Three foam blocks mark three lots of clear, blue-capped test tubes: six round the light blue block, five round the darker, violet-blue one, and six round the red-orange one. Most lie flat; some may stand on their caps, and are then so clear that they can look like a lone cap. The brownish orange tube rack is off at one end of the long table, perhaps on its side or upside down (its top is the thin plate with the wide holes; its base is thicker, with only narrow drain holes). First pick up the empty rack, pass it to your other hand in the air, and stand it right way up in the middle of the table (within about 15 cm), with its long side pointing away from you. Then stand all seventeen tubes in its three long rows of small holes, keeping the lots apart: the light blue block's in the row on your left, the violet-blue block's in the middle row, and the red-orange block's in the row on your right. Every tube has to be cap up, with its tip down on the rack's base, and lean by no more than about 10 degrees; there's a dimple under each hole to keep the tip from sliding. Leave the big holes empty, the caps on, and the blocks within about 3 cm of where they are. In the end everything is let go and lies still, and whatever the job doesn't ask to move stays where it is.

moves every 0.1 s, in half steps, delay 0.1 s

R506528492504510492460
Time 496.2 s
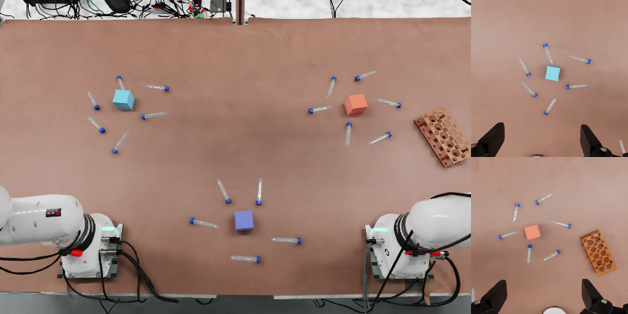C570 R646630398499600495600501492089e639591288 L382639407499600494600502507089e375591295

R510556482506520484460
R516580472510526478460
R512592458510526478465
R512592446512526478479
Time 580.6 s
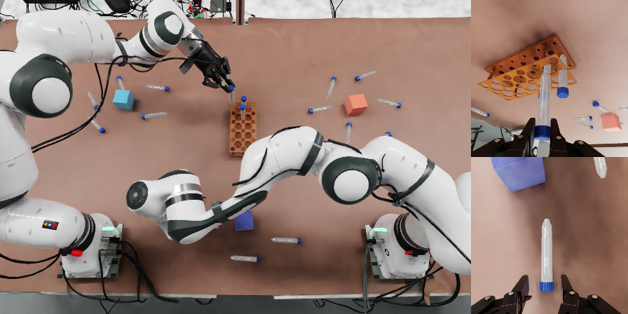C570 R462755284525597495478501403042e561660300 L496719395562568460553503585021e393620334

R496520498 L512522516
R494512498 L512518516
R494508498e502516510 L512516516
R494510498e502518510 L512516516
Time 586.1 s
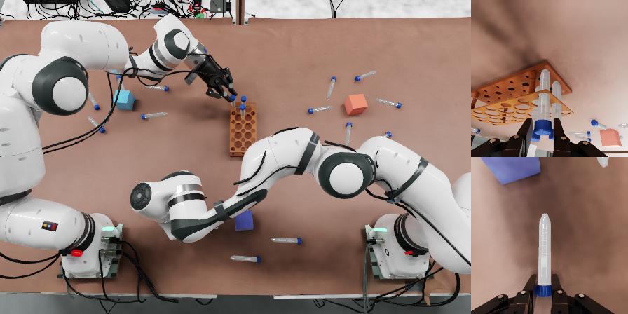C570 R461759283524597494475500403020e562665301 L498735397563568462552501586028e396628340

R510422518524520496490 L480434504504500524513
R520410536534526496490 L462452508506500534513
R526406550538528496490 L448470512506502538500
R526420554538522498490 L448486514506502534500
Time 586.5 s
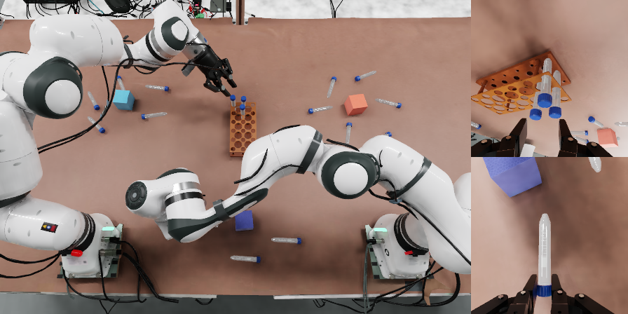C570 R463751286526597499466508406020e562661301 L496725399557573463550505587041e396622335

R534432566538522498490 L440498520506502534500
R538440572540522500490 L436506526508500534500
R540450568536520500490 L442508526506502530500
R544448574538522500490 L440510528508502532500
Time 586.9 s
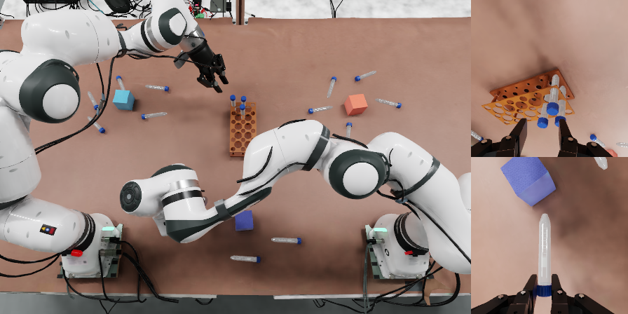C570 R466742295528595511454523414020e563654301 L488723401545582466547510587041e397618332

R548446580540522502490 L438512528508502534500
R544448574536520502490 L442514528508502532500
R546446576538520504490 L442514528508502532500
R548444580540520504490 L438516530508500534500
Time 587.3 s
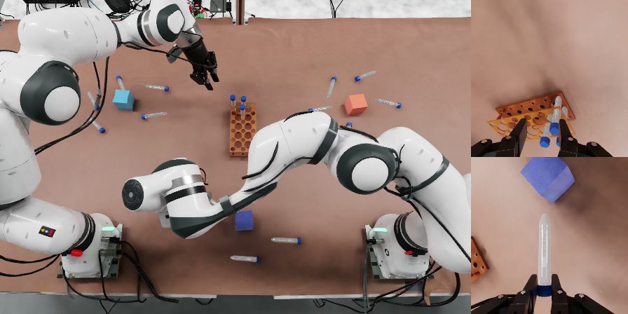C570 R470736305530593521444535425020e566648303 L479724404534589469545514588041e398617330

R544450574538518506490 L444518530508500530500
R546450576538518506490 L442520532510500532500
R550448580540518508490 L438522532510502534500
R548452574538516506490 L442522528510502532500
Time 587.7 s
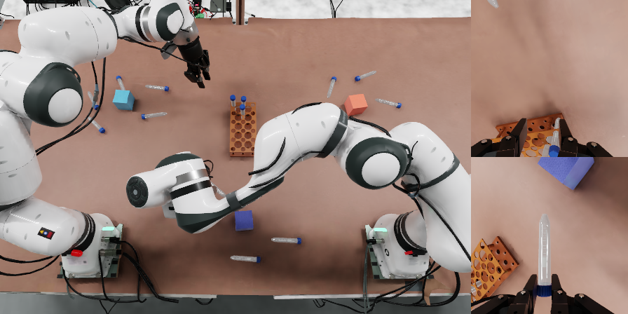C570 R475730315531589532435545438020e569643306 L470726407522594473541517590041e399617330

R550450576538518508490 L442522530510502532500
R550450580540518510490 L440524532510500534500
R546452574538516510490e536434498 L444522530510502532500
R548452576538516510490e538432496 L444526532510502532500
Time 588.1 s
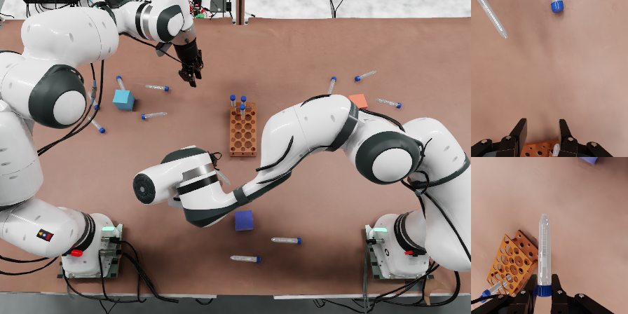C570 R480725326532585542428551453020e572637307 L461728410509597477537518591041e401617329

R548450580540516512490 L442528532512502534500
R542456572536512514490 L448530532510500532500
R542456574538512516490 L446534532512500532500
R544458580538512518490 L444542532512500534500
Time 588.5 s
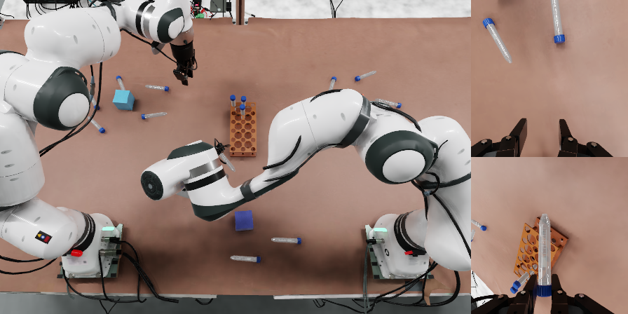C570 R486719337534578553422555470020e575631307 L453730414496598482533518593041e402617328

R540462572536512516490 L448542532510502532500
R542462576536510518490 L450546532512502532500
R542460578538510518490 L448548532512502534500
R540464572534508518490 L454544532512502532500
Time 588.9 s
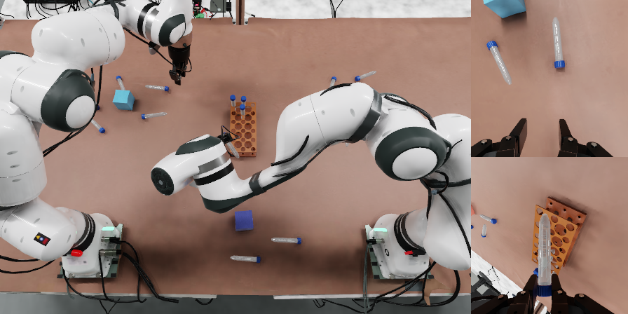C570 R491715348534571562416553486020e579627308 L445733416483598487528518594041e404618328

R542464574536510520490 L456546532514502534500
R544464578538510522490 L456548532516502536500
R538468566534506520490 L464542530514502532500
R540470568536506522490 L466546530516504534500
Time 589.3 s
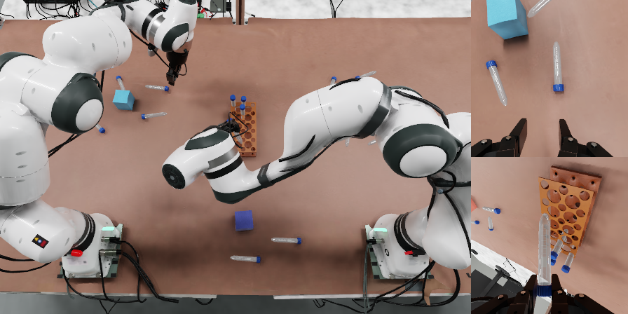C570 R496711360534562571411546502020e582623309 L437737419469595491524516596041e407620329

R540472568540506524490 L466546532518504534500
R532476552532504520490 L474540530516504530500
R530480548532504520490 L480542530516504530500
R526482544532502520490 L482540530516504530500
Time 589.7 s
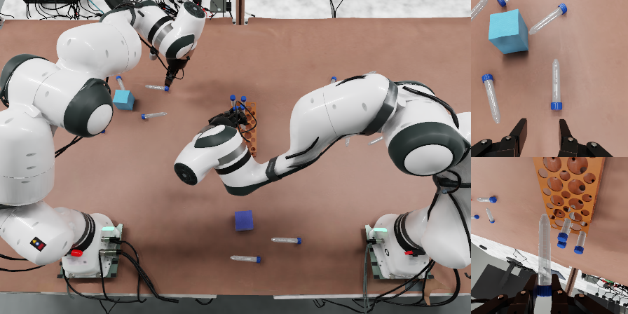C570 R501708370533553578408537514020e585621310 L432740420457590497520513597041e411623328

R524482540532502522490 L484538530516506530500
R522488534530500522490 L488536530516506530500
R518492528528500520490 L492534530516506528500
R514492524526498518490 L494530528514506526500
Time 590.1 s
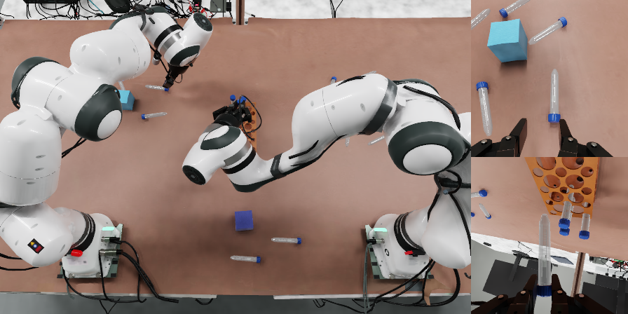C570 R504708376532544584406525523020e585621310 L429744421447585502517509598041e415626328

R512492520524498516490 L494528528512506526500
R508490512518496512490 L496522526510506522500
R506494506520498514490 L496522526512506524500
R504498504526498518490 L498524526514506528500
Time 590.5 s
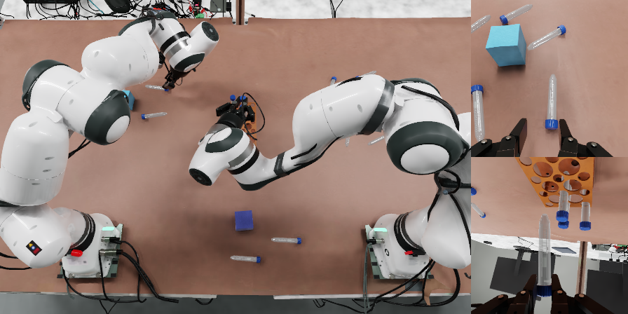C570 R506709379531538587405516527020e585621310 L428745422441581505516505599041e418628328

R504502504530498522490 L498526524516506530500
R504502500524498516490 L502524522512506526500
R502502498516498508490 L504522522508506520500
R498498498510496504490 L504516524506508514500
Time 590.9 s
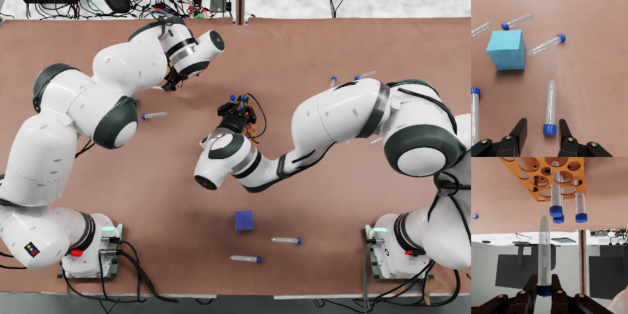C570 R507709380529531591404504529020e585621310 L427747422434575509515502599041e421631327

R496496498506496502490 L502512526504508512500
R498498498504496502490 L500512524504508510500
L502512522504508510500
L504514516502506508500
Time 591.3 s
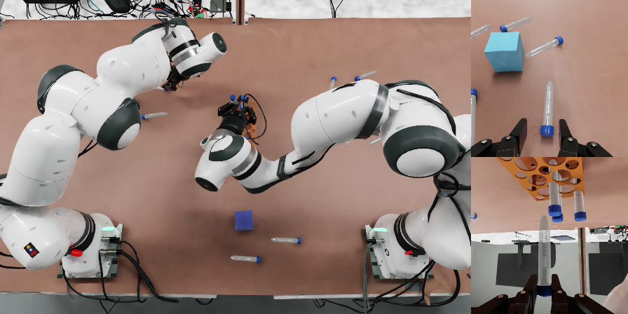C570 R507709380528529591404503529020e584621309 L427747423432573511516501599041e423633327

L506514510502504506500
L506508506
L504502502
R500496502
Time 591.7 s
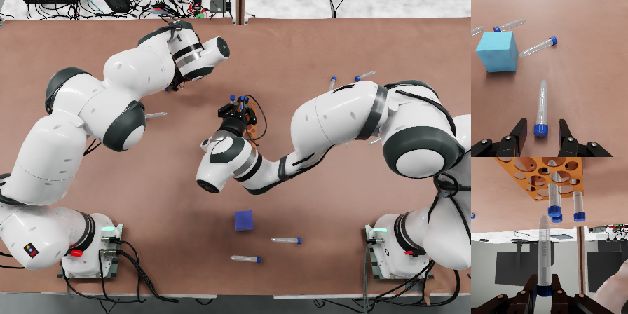C570 R507709380527528592404502528020e584621309 L427749425430570513519500598041e424636328

R500494502 L498494498
R500496502 L498494496
R500496500 L496496496
L496496496
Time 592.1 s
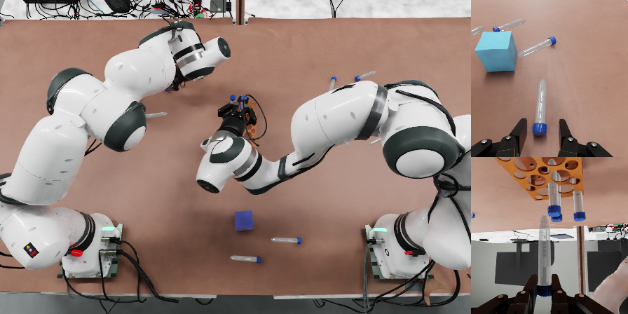C570 R507709380527528592404502528020e584621309 L428749425430570513519500598041e424637328

L496496496
L496496496
L496496496
L496498496
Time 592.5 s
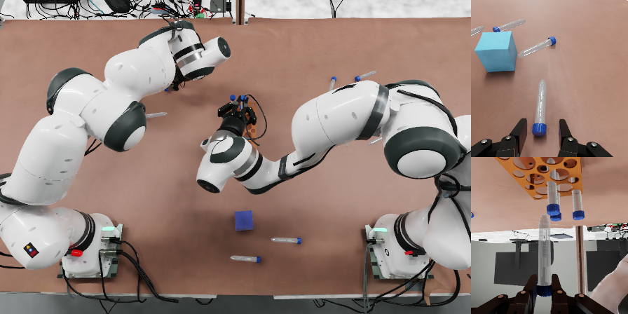C570 R507709380527528592404502527020e584621309 L427749426430570513519500598041e424637328

L498500494
L498500494
L500502494
L502502496
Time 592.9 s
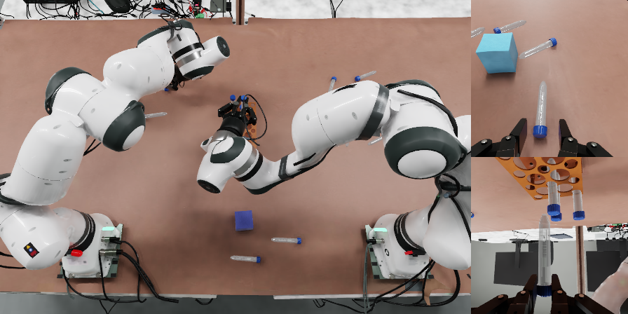C570 R507709380526528592404502527020e585621309 L427749425430570513518500598041e424636328

L504502498
L504502500
L506502500
R502530498 L498516500
R504560498 L492530498
R504570496500502502490 L490532500
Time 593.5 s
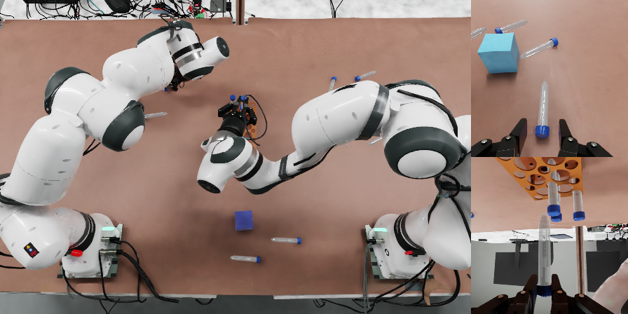C570 R507709380526528592404502527020e584621309 L427749424430570513518501598041e424636328

R500574496 L486538502
R492570498 L484542506
R488554500 L486540510
R484540502 L486538512
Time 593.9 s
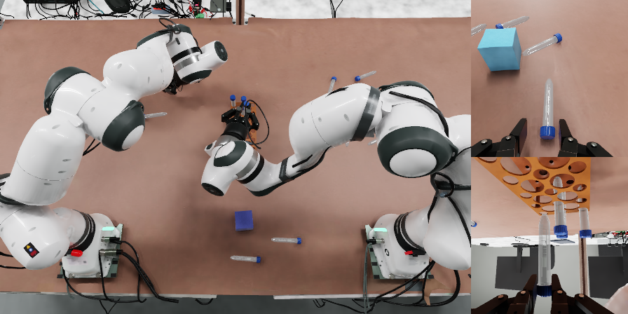C570 R509718379527529592404502528020e583623310 L425753423430571512518501598041e424636328

R482528504 L492530514
R482520504 L496524514
R480516504 L498518516
R480514504 L500516516
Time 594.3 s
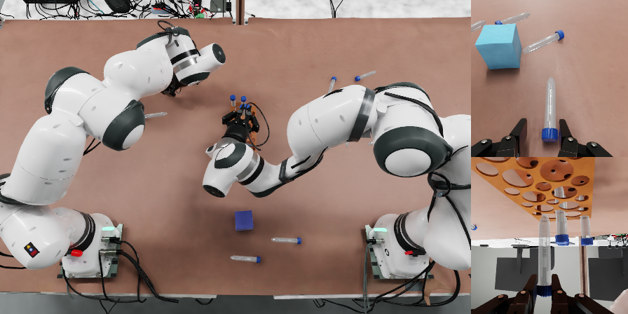C570 R510721379527529592404502527020e582625310 L423755422430571512518501598041e423636329

R480516504 L500516516
R480516504 L500518516
R482520504 L498520514
R484524504 L500518514
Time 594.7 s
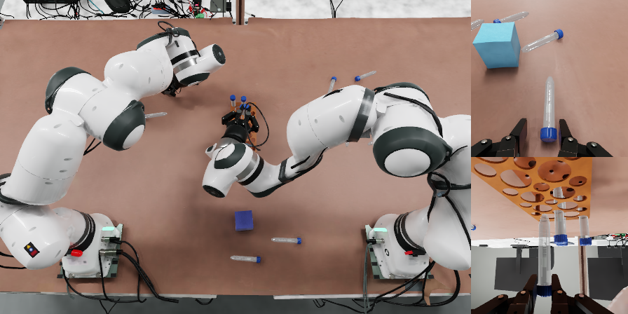C570 R509721379526529592404502527020e582625311 L423756423431571512518501598041e424637329

R490526504 L500514512
R494522502 L502510514
R496518502 L502508514
R498516502 L504508514
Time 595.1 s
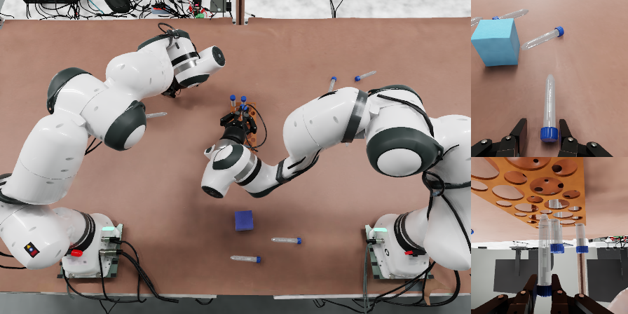C570 R508724379526529592404501527020e580628311 L423758422431571512518501598041e424638329

R498518502 L504506514
R498522500 L504506514
R498530500 L502506514
R496536500 L502506514
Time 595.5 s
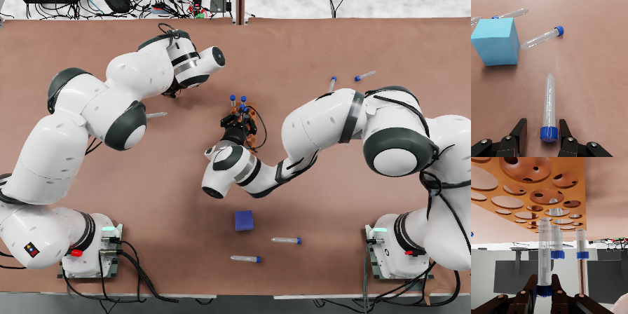C570 R508727379526529592404501527020e579630312 L423758423431571512518501598041e424638329

R496532502 L502504512
R498530502 L502504508
R498526502 L500502504
R498522502 L500498502
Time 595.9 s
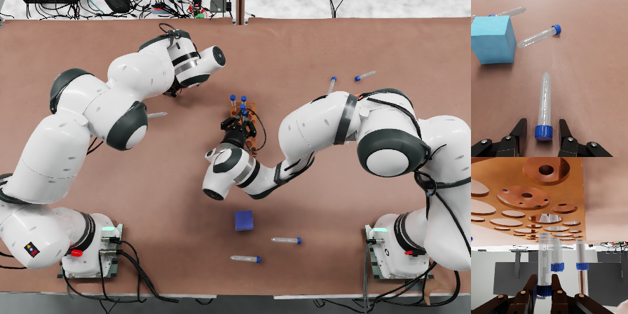C570 R508732379526529592404501527020e578633312 L424759424431571513519500598041e424639330

R498520502
R498520502 L498496498
R498520502 L498496498
R498516502 L496496498
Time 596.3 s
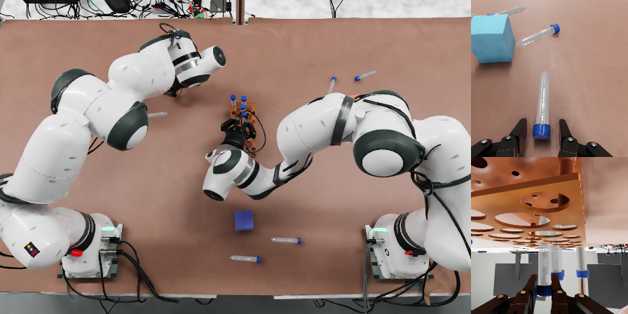C570 R508735379526529592404501527020e577635313 L424759425431571513519500598041e424640330

R498510500 L496496496
R498504500 L496496496
R498500500504502500514 L498496496498498500460
R498498502504502500509 L498496496498498500460
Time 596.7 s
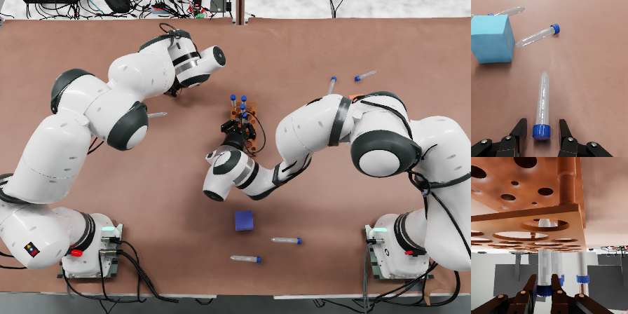C570 R508737379526530592404501527020e576636313 L424759425431571513519500598041e424640330

R498500502504502498509 L498496496498498500460
R500500500 L500498496498498500474
L502498498498500500479
L502498498498500500479
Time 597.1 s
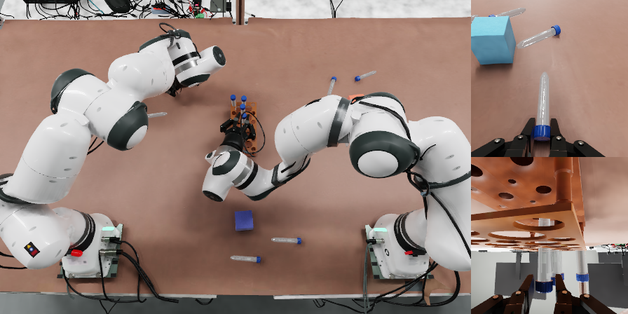C570 R507736379527528592404501528029e576637313 L423759425430570513518500598021e424640330

L502500498498500500479
hold
hold
hold
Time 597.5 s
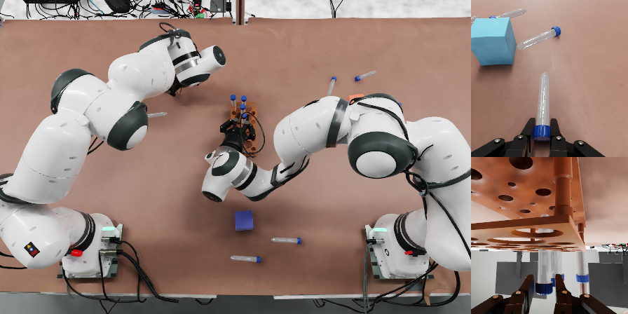C570 R507737379527528592404501528029e575637313 L423758425430570513518500598021e424640330

L502502498
L502502498
L502502498
L502502498
L502502498
L502502498
hold
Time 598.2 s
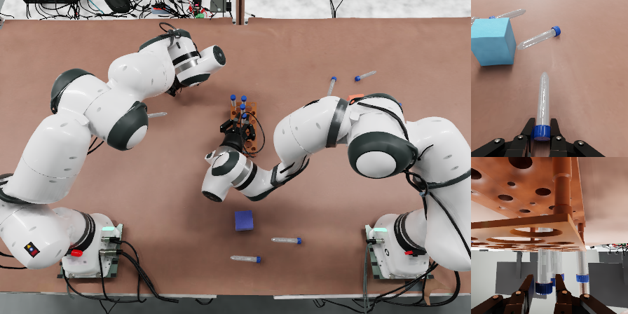C570 R507737379527528592404501528029e575637313 L423758424430570512518501598021e424640330

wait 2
R500474500 L502482500
R500446500 L502464500
R516430500484500504513 L510446496502500486490
R534422498466500508513 L518430490502498474490
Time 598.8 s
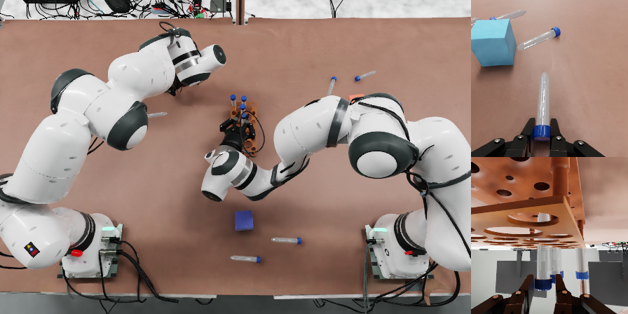C570 R507734380527527592404501528030e577635313 L424757425430571512518501598021e424639330

R568436496454500510512 L528422480500498466490
R598448495452498510500 L532422470500500462490
R608462493458498508500 L530434466500500464490
R618480485460498506500 L538442460500502464490
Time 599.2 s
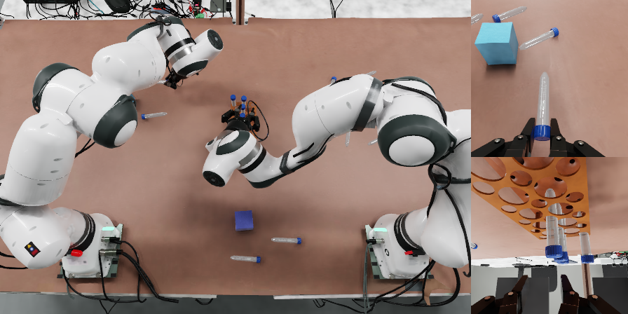C570 R512726381526545585404501529042e587623315 L429747425440579512516498599021e420630327

R620490479460498506500 L544446456500502464490
R608496477464498506500 L546452456500502466490
R608496479464498508500 L548452456500500466490
R610494479462498508500 L552450456500500464490
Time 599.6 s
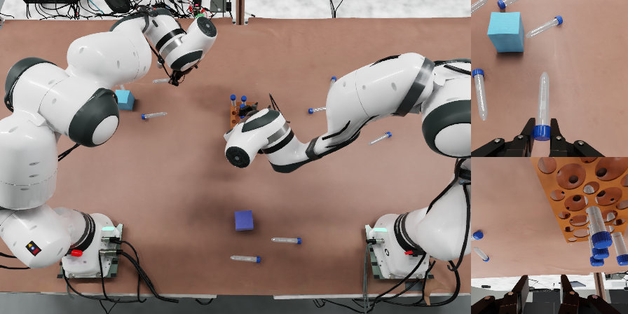C570 R526725382524561575404503528042e602611314 L436739421452587511516496599021e415620323

R604494479464498508500 L548452460500500466490
R606492481466500508500 L550452458500500466490
R608494479466500510500 L554450458502500466490
R600494477468500510500 L550456460502500468490
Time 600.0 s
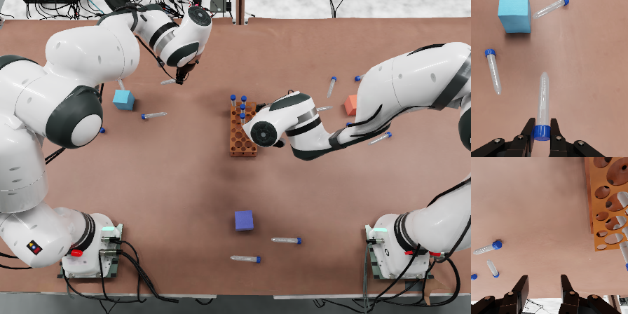C570 R540727382521576562404504527042e613603310 L445732416466594509514495599021e410613319

R602496479466500510500 L554454458502500468490
R604496481466500510500 L556454456500500466490
R594496483468500510500 L552458460502500468490
R596496485470500510500 L552456460502500468490
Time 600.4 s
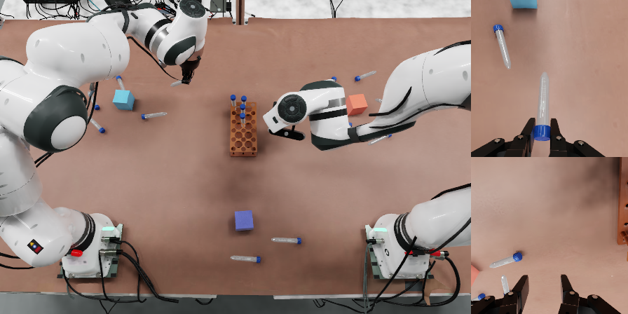C570 R554729381517587546404505526042e621597304 L455726411481598508513494599021e407608316

R596498485470502510500 L554456458502498468490
R590498485472502510500 L550460460502498468490
R592500489472502510500 L552458460502498468490
R592502491470500510500 L552458458500498468490
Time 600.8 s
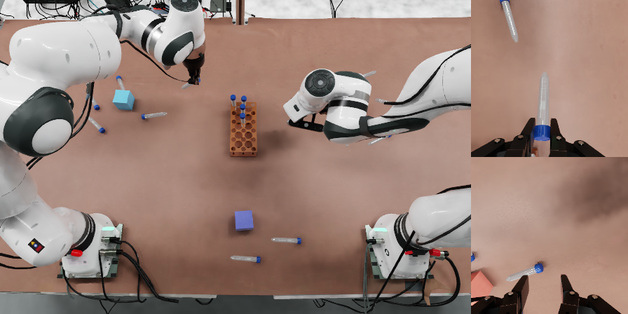C570 R567731380513595529403506525042e626595299 L465720406496600507511493599021e404605312

R586502493474500510500 L548462462500498470490
R588504495474502512500 L548462462502498470490
R592508497472502512500 L550464462502498468490
R588508497474502510500 L544466464502498470490
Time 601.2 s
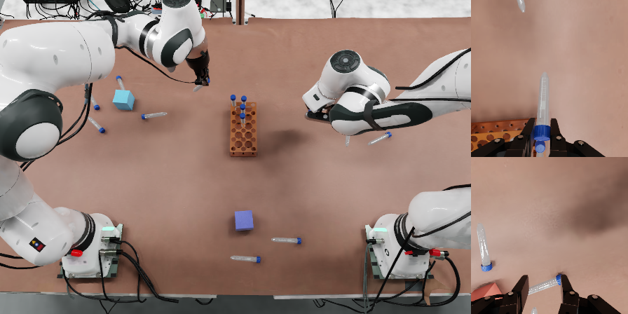C570 R580734379508599511403505523042e629594298 L475715401511599505509494599021e401602310

R592510497472502510500 L542468464502498470490
R592514495468502510500 L542470466502496468490
R576514496470502510500 L534474470502496472490
R572520500464504512500 L534476470502496470490
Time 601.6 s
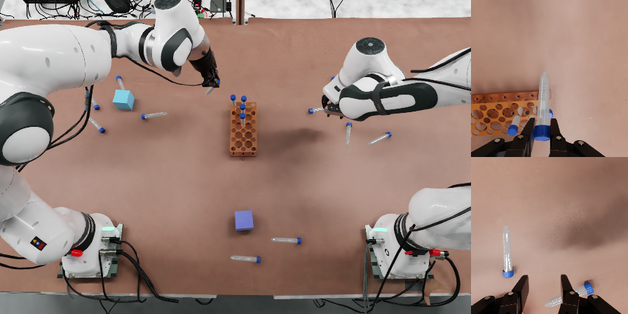C570 R595736378505600496403505522042e632594299 L484711397527596503508495600021e399600308

R562524504460504516500 L534478470500496468490
R540522508466504516500 L522482476502496474490
R532528512464504518500 L516488478502494476490
R526530510464504518500 L512490480502494476490
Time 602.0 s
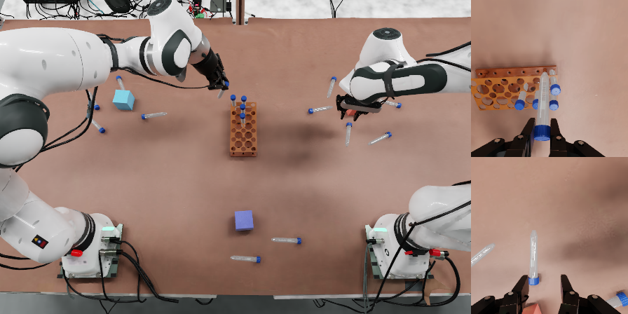C570 R607739376502598479403507521042e637596304 L492709393541591501506496600021e398599307

R520528508464504518500 L512492482502494476490
R516526510466504518500 L506496484502494476490
R510524510468506518500 L500498486502494478490
R506520510470504516500 L496500490502494482490
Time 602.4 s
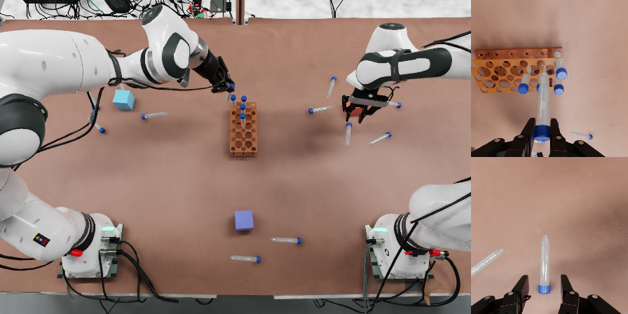C570 R612743375497593463402505521042e643601314 L497708390554584499505498600021e398599307

R502516510474504514500 L492502492502494486490
R496510512482504512500 L488502496504494490490
R494510510480504512500e544548548 L488508498502494488490
R496512508474504514500e550556554 L486512498502494484490
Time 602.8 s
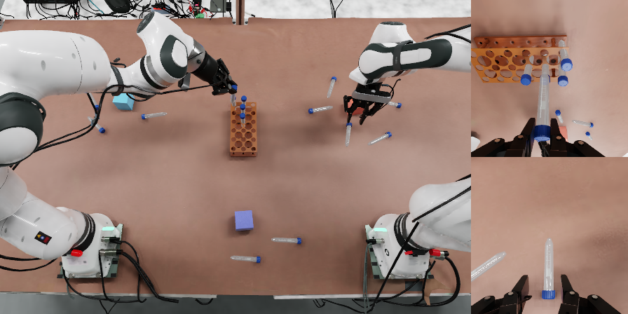C570 R614746375493588452402504521042e648607321 L499708389562579498505499600021e397599307

R498514506470504514500 L486518500500494482490
R496514512476504514500 L484520500500494486490
R494514516484502512500 L484520502500496494490
R492508516492502508500e532538528 L484516502
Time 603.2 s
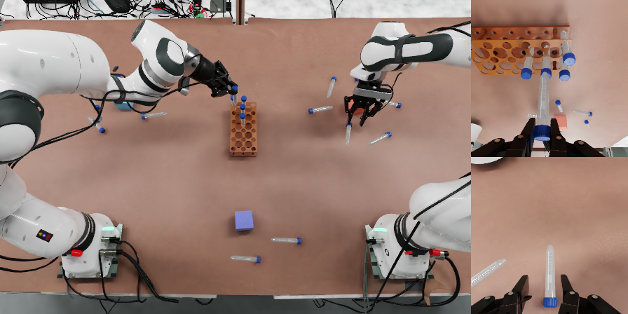C570 R615747374489581442402502522042e652613327 L500708388569572498503499600021e396599308

R494502512496500504500e524524516 L486512502
R494496510 L486508502
R494492508 L486508502
R496494508 L486510502
